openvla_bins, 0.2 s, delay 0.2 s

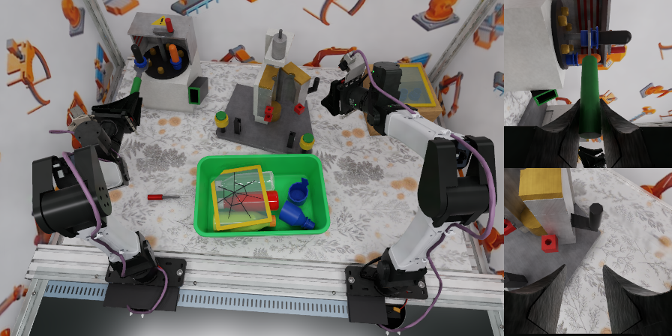R 228 -206 905, -54 -45 71, 82 -49 31, 42. L -318 -189 835, 5 -90 44, 1 -44 -90, 20. Camera 850, 1 -47 -88

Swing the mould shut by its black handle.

128 128 128 128 127 127 113 128 128 128 128 128 128 10
